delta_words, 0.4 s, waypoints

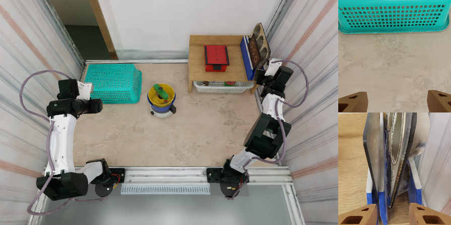R 466 725 633, 10 37 92, 99 1 -12, 25. L -359 724 441, 1 83 56, 100 0 0, 49. Camera 960, -1 88 48, 100 1 0

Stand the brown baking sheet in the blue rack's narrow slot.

R left 42 up 20 near 68 tipaway 1 ccw 1 close 1 L right 0 tipaway 0 open 1
